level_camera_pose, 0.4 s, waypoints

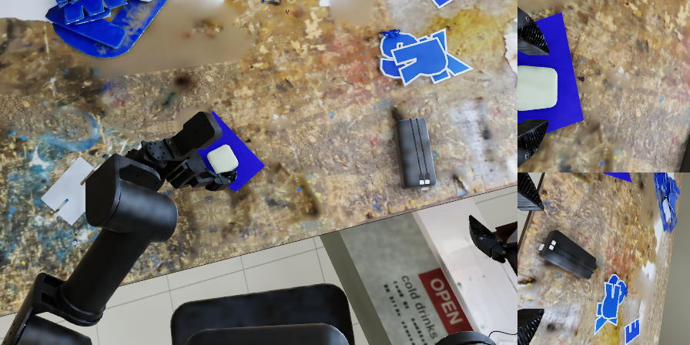R 406 887 163, -43 59 68, 85 1 52, 105. L -76 1006 272, 49 82 29, 50 0 -86, 76. Camera 1046, 0 97 23, 100 0 0
R602722291457559568585501552105 L481752318549582529550500414076

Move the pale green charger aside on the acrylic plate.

L481755318549582529550500414037
